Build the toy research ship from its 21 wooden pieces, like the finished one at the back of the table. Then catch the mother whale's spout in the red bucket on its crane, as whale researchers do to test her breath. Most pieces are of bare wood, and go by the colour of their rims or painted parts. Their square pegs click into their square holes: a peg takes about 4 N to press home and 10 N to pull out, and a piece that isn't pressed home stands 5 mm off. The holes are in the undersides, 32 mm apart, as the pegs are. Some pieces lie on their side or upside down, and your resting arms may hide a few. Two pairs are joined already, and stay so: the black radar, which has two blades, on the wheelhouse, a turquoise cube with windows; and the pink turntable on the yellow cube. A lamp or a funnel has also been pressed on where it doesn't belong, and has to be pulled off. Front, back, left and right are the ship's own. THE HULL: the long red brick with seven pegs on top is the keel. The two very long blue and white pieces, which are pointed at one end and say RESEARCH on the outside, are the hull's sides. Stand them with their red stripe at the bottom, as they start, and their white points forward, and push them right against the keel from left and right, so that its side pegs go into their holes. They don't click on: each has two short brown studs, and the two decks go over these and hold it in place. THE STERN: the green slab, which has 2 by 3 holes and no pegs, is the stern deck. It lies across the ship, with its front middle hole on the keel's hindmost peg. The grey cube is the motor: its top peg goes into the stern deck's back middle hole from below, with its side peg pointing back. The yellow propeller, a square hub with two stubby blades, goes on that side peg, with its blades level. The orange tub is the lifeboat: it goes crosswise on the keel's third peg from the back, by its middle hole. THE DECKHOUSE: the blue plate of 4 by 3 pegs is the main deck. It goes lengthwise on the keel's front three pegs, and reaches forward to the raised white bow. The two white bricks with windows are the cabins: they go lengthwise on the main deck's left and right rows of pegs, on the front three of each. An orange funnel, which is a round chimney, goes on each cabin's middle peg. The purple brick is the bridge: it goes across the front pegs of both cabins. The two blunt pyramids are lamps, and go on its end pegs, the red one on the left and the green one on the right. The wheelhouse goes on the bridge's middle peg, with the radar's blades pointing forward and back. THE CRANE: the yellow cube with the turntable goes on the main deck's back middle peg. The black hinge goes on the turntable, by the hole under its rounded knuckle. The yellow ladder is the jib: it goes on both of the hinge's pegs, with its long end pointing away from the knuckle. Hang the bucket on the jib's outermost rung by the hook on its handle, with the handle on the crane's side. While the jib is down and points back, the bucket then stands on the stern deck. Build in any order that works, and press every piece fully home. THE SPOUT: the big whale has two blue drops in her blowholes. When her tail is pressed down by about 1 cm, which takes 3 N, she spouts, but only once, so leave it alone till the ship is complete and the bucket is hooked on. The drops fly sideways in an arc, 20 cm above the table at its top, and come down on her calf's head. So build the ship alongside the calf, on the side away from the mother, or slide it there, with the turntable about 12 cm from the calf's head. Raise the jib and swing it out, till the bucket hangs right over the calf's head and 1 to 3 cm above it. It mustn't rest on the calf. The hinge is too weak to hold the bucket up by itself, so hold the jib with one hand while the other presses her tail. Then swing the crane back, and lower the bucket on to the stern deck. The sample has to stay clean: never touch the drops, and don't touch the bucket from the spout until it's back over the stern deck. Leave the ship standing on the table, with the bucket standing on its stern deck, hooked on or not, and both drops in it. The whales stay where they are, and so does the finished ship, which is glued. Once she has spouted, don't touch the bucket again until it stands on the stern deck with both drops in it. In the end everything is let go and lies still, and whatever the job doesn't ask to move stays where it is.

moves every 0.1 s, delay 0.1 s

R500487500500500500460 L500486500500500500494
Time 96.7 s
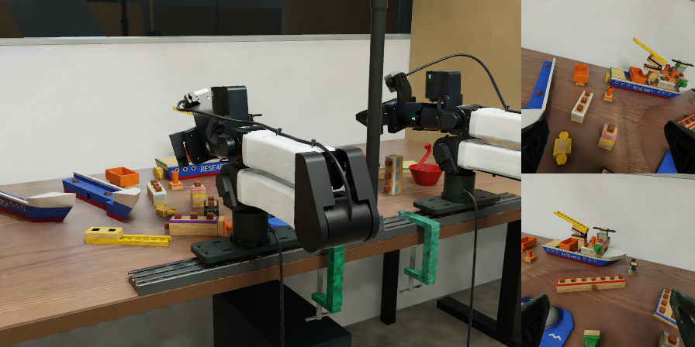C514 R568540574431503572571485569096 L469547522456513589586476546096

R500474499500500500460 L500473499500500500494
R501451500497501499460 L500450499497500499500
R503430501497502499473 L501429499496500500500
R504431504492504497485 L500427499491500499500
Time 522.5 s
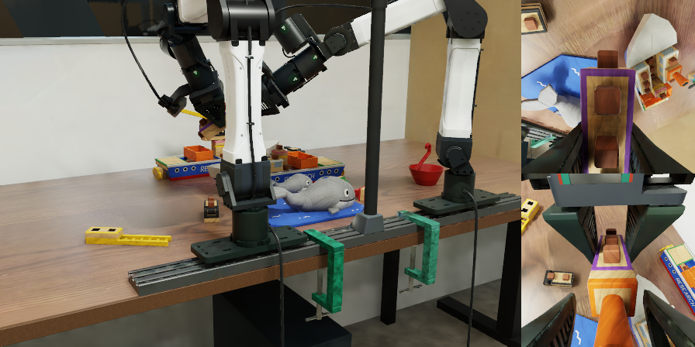C514 R492535545419558511491469595054 L481541546537588531493470595031

R499497501
hold
hold
R500499500500501500466
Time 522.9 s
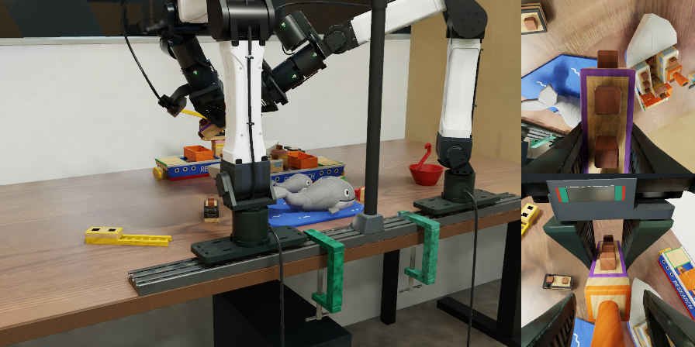C514 R491534545418557511491469595054 L481541546537588531493470595031

R500499500500501500466
R500500500500501500484
R500500501500501500490
R500500501500501500490
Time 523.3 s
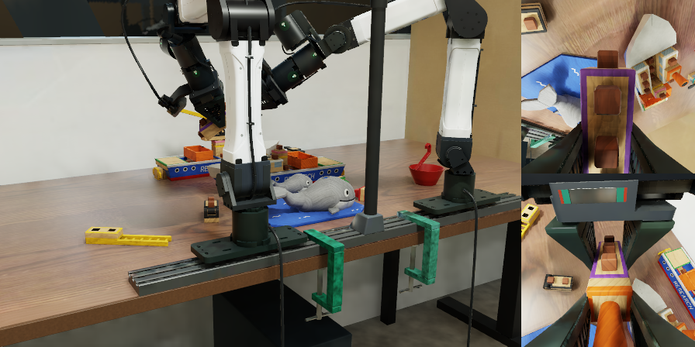C514 R491534545418557511491469595031 L481541546537588531492470595031

R500500501500501500490
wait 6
R500496501 L497502499500499501490
R500493501500501501490 L493504500500499502490
R500489501501500502490 L491506500499498503490
R501486501501500503490 L488508499499498504490
R501484500501500504490 L485509499498497504490
R501481500501500505490 L484510499498497505490
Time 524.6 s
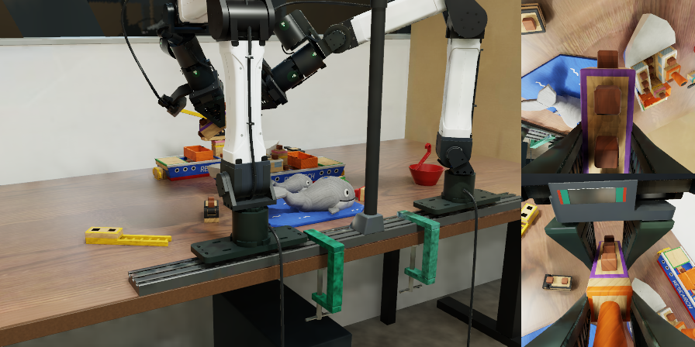C514 R491534545419557511492469595031 L481540546537588532493469595031

R501479500500499505490 L481511499498497506490
R502477499499498505490 L479512499498497507490
R502476499500499504490 L478513498497495508490
R502475497501500503490 L476514497495493510490
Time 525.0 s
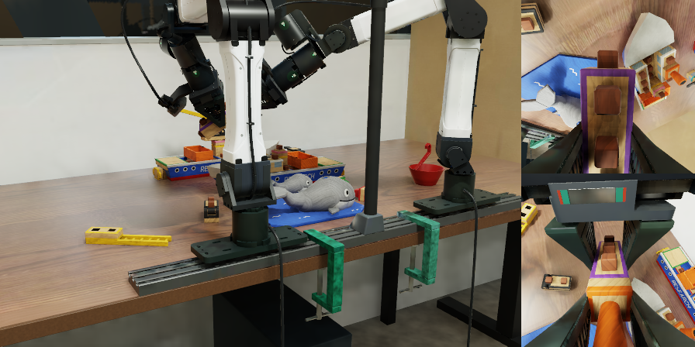C514 R491533545419557512492468595031 L481540546537587532493468595031

R501474497501501507490 L474515496494493509490
R500473498501502510490 L473517495493492508490
R501473498500500511490 L472518496494494507490
R501474497498497511490 L473520496495495507490
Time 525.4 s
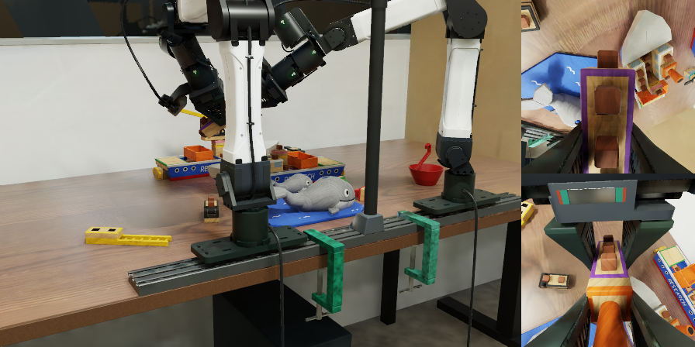C514 R491533546419557514493466594031 L481540547538586533493467594031

R503474497498497509490 L474520496494495508490
R504474495498498507490 L473519495493494510490
R504473495498498507490 L474519495493493510490
R503473495498498507490 L474519495493493510490
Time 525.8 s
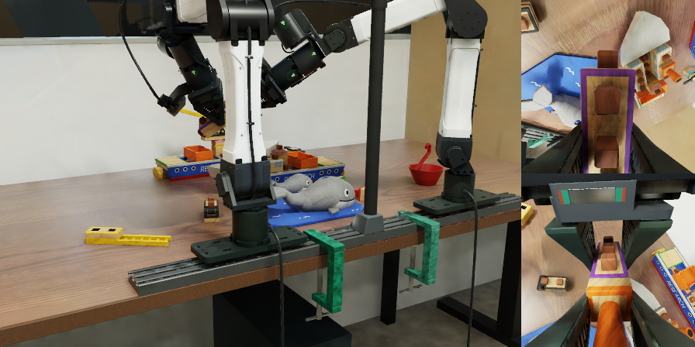C514 R491533546418556514493466594031 L481540547538586534493466594031

R503473495498498507490 L474519495493493510490
R503473495498498507490 L474519495493493510490
R503473495498498507490 L474519495493493510490
R503473495498498507490 L474519495493493510490
R503473495498498507490 L474519495493493510490
R503473495498498507490 L474519495493493510490
R504473495497497504490 L472519495493494513490
R505472495496496502490 L470518495494495515490
R503471495498499504490 L468520493492491514490
R501470495501503509490 L465521491489487514490
R501468496501501514490 L465523491489488510490
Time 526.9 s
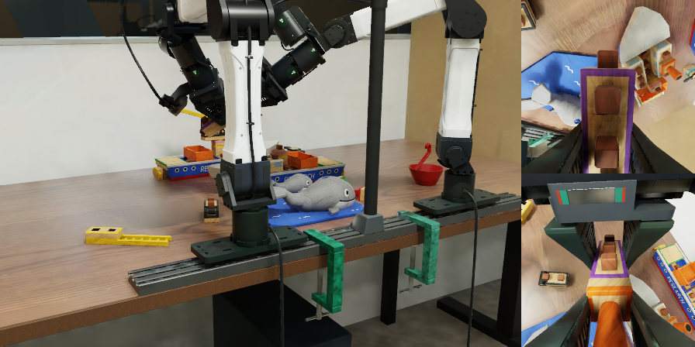C514 R492532546421559515493466594031 L482539548539586534493466594031

R501466496500499518490 L465525492490490507490
R503465495497494516490 L466525494493494509490
R506464495494491511490 L468524496495497510490
R507463493496494508490 L469522494493494511490
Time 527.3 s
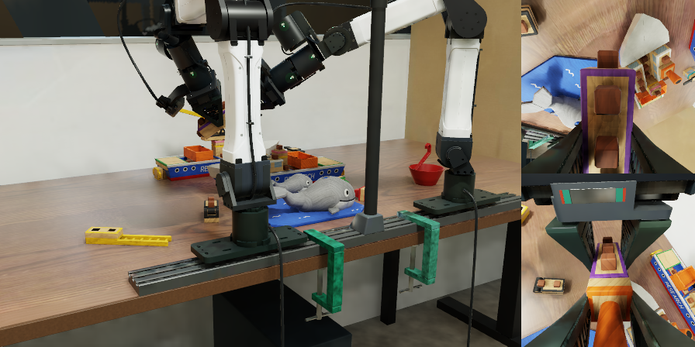C514 R490533546417555515493465593031 L480540548539586534493466594031

R507462493497498507490 L468521492491491512490
R507462493498499507490 L468521492491491513490
R506463494498499508490 L467522492491491513490
R505463495498499509490 L466522492491491513490
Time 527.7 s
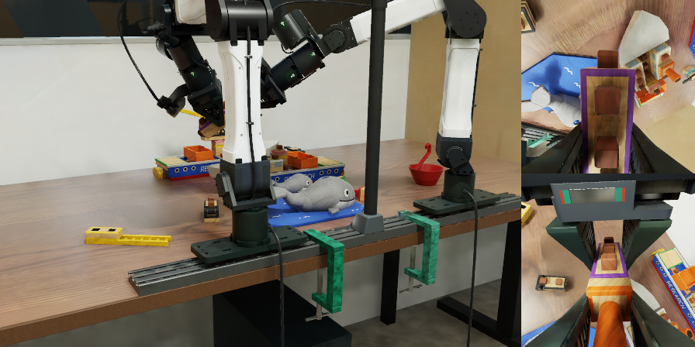C514 R491533546418556514493466594031 L481540548539585534493466594031

R505463494498499509490 L466522492491491514490
R505463494498499509490 L466522492491491514490
R505463494498498509490 L466522491491491514490
R505463494498498509490 L466522491491491513490
R505463494498498509490 L466522491491491514490
R505464494498498509490 L465523491491491514490
R506465494499498509490 L464523490490492514490
R506465493499498508490 L463524490490491515490
R507466493499497508490 L462525489490491516490
R507465492499497508490 L462525490490492516490
R507466491499496508490 L461525491491492517490
R507466493499497508490 L459525490490491517490
R508466494499498507490 L457526489489490517490
R508463495500498508490 L458527487488490516490
R507459496500499510490 L459528486487489515490
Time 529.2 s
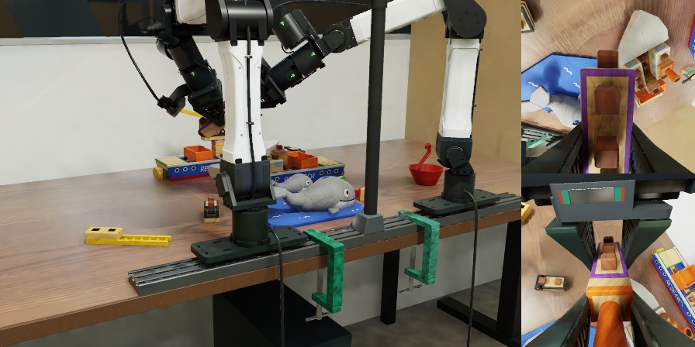C514 R491533547419556515493466594031 L481540548539585534493465594031

R506458493499497511490 L459528487488490516490
R505456491499496511490 L460528488489491516490
R506458492500496510490 L459529487488491516490
R507460492500496509490 L457530486487491517490
R507460493499497510490 L456528488489490517490
R507459494499498510490 L455527490490490517490
R507459493499498510490 L456528489489490517490
R507459493499497510490 L456529488488490517490
R507459492499497510490 L456529488488490517490
R507459493499497510490 L456528488488490517490
R507459493499497510490 L456528488488490517490
R507459492499497510490 L456528488488490517490
R507459493499497510490 L456528488488490517490
R507459493499497510490 L456528488488490517490
R507459493499497510490 L456528488488490517490
R507459493499497510490 L456528488488490517490
R507459493500497510490 L456529488488490517490
R508459492500497509490 L455530487488490518490
R508459492500496509490 L454530487488490518490
R508459491500496509490 L454531486487491519490
R508459489500495510490 L453531487488491519490
R507460489500495510490 L457528487489492517490
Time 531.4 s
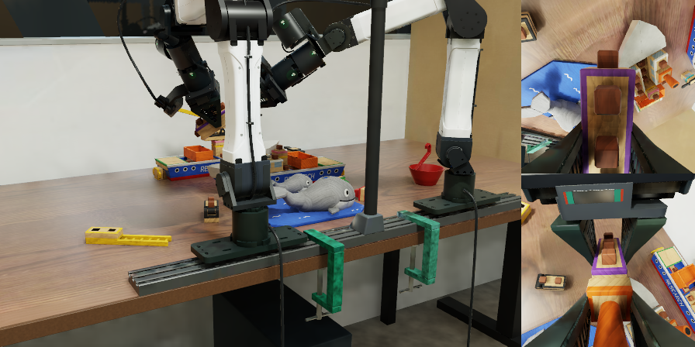C514 R491530547418555515494465594031 L476542548532589533493467594031

R506476492500496505490 L480517489492496509490
R504491494500497502490 L488511492495497505490
R504490495500497502490 L492511493496496502490
R503487495500497503490 L495511493496496500490
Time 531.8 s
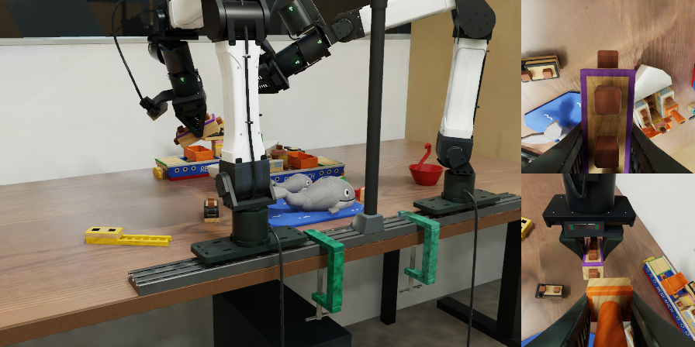C514 R492524546415550516496464593031 L468546546520594528492473596031

R502485492500496504490 L497511494497497499490
R502484490499495504490 L498510496498498499490
R503488491500495503490 L497510495497498500490
R504490491500495502490 L496510495497498500490
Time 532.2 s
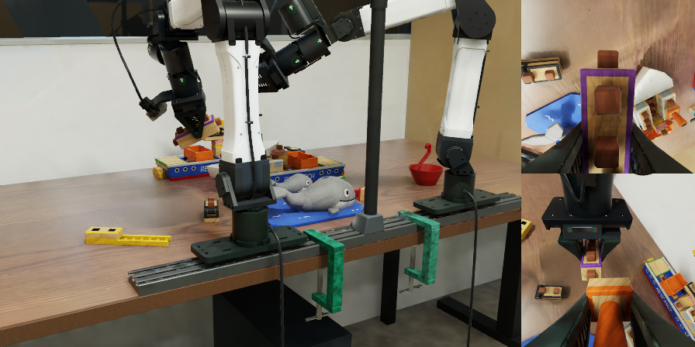C514 R492523546415550516496464593031 L468547546520594528492474596031

R505491492499496502490 L495509496498498501490
R505490493498497503490 L494507498499497501490
R505490492499496503490 L494508497498497500490
R505490492500496502490 L496509495497498500490
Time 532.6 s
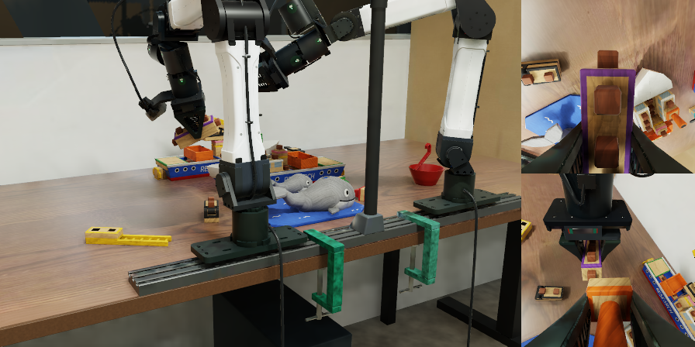C514 R492523546415550516496464593031 L468547546519594528492473596031

R505490492500496502490 L496509495497498500490
R505490492500496503490 L497508495498498500490
R504492493500496502490 L497507496
R503498494500496500490 L497507496498498500490
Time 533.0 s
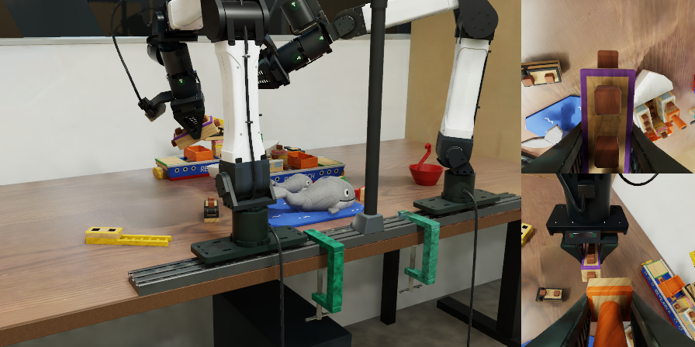C514 R492520546413547515497464593031 L467547546519594528491474596031

R501504495500497499490 L497507496
R500505497 L497507496
R501505498 L498507496
R501505499 L498505497
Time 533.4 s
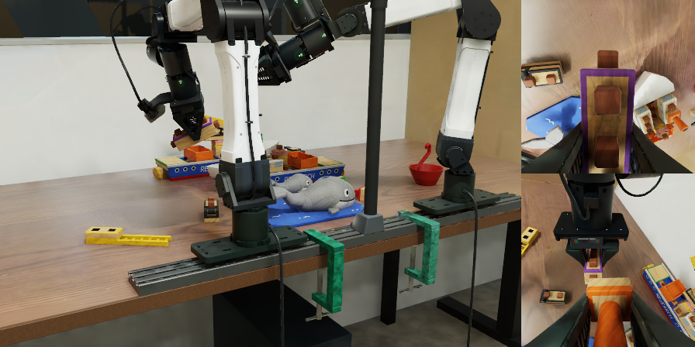C514 R493519545412546513495464593031 L467548545519595527491475596031

R501505500 L499502499
R501505500
R501505500
R501505500
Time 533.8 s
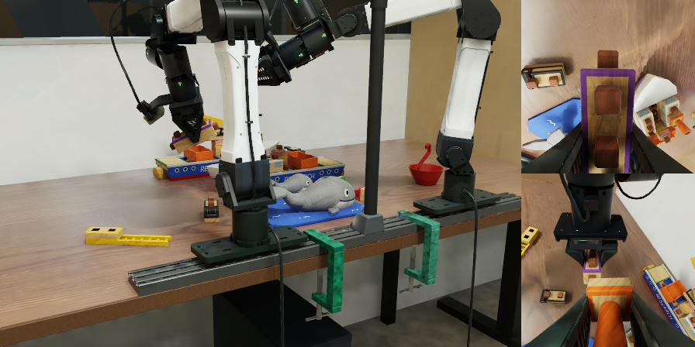C514 R493519544412547512494464593031 L467549545518595526490475596031

R500503500
R500502501
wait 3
R507501501 L501499502501502500490
R514501501499501499490 L501499504502503501490
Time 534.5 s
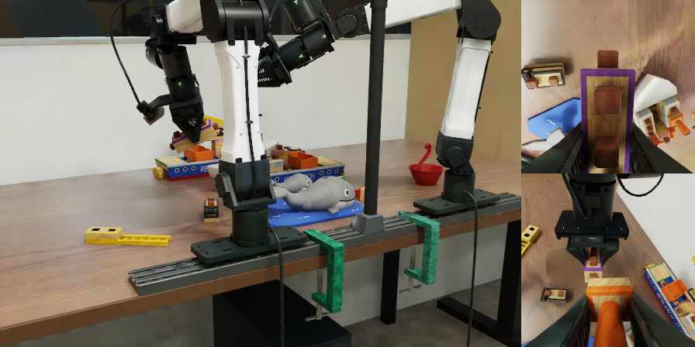C514 R493520544413548512494464593031 L467549545518595526490475596031

R527499501499502499490 L501497511506508502490
R536494502499503500490 L503496515508512503490
R541495504498504501490 L506495517509516503490
R542498505497505500490 L508494519510517503490
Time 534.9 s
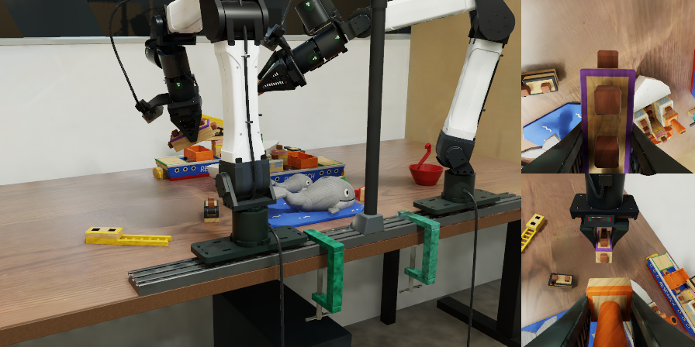C514 R502522543415550512493465593031 L465549547517594530495470595031

R541504507497506499490 L509492520511518503490
R538510512495509498490 L511490521512519503490
R536515516493511497490 L512489521512520503490
R535518520492513495490 L513489522512520504490
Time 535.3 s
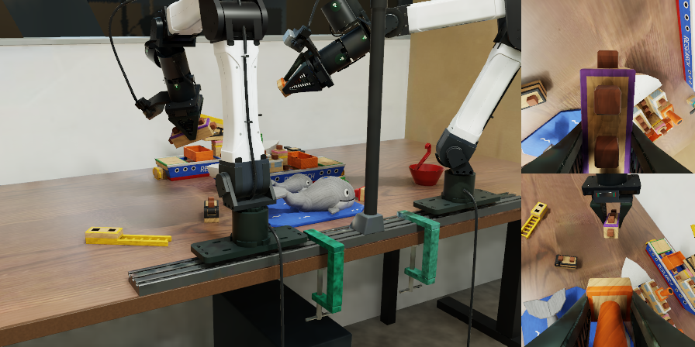C514 R516524543417553515496467594031 L465548552517592536509462592031

R532521523490515494490 L513487524513521505490
R529522525489517495490 L514485526514522506490
R522518521490515496490 L513485522513519505490
R521519521489516495490 L513482524514520506490
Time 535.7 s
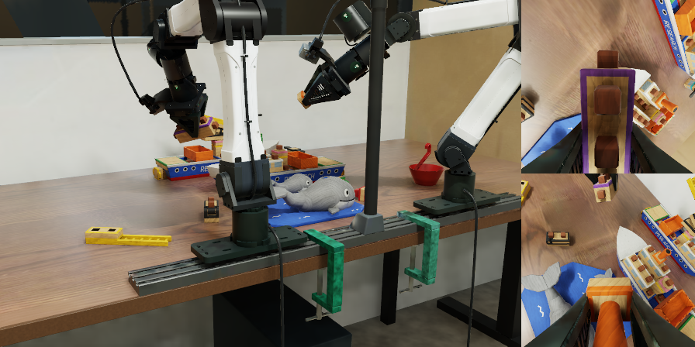C514 R528531549424562521507475597031 L466548558519588543525454585031

R522520524488519495490 L514480526516522507490
R516515519491515497490 L513482522513519505490
R518516519491516496490 L514480523514520506490
R521518522490518495490 L514478526516522508490
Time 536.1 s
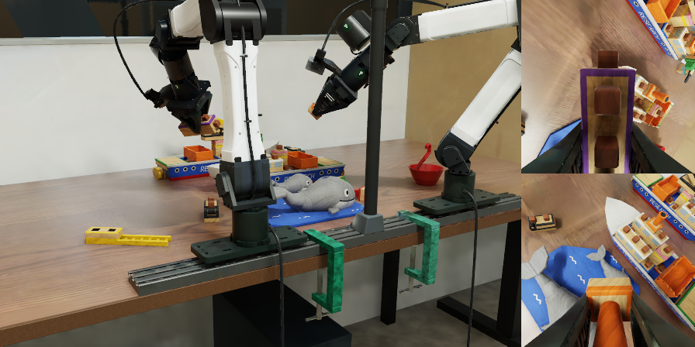C514 R535538555433569526521484597031 L468546563521585549541447574031

R527522525488522493490 L516476529519524510490
R528524525487523493490 L518476529519525510490
R529524523486524494490 L519478527519525510490
R529526521486524493490 L519479526519526511490
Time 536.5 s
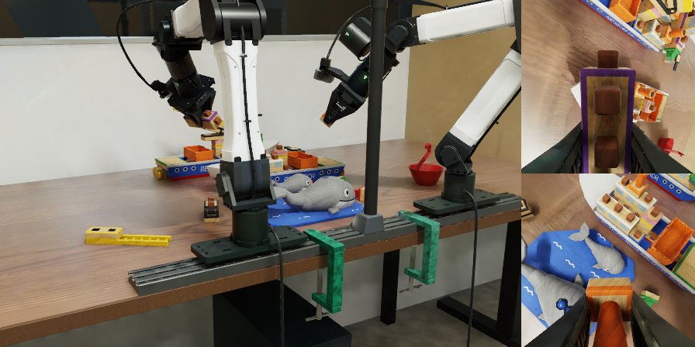C514 R543544561444577529537492593031 L469543570523579557557442558031

R530525518487524494490 L520480525519526512490
R530524516487524494490 L521482524519526512490
R531523514487525494490 L522484523519525512490
R531521514487525494490 L523486520518525512490
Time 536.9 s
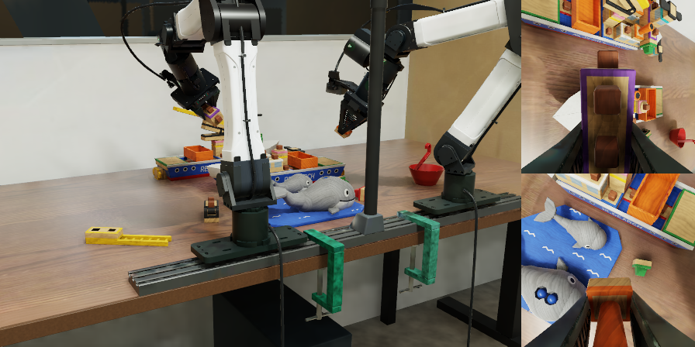C514 R553552565457585530557500582031 L471540577526571565574442534031

R530521513487525494490 L525491517518524512490
R529520514488525494490 L526495515517524512490
R527521514488525494490 L527499512516524512490
R526521514488526494490 L527499512516524512490
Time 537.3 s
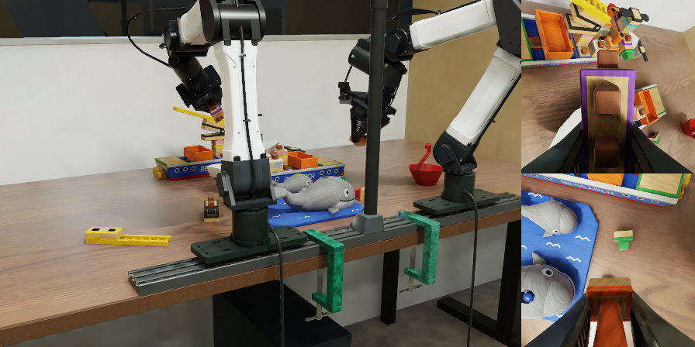C514 R564558569472592526577505564031 L475537584531561573587450505031

R523521516488526494490 L527499511517524513490
R522520518488526494490 L528498510517523513490
R519520522489526494490 L529498508517523513490
R515518527490525494490 L529498507517522513490
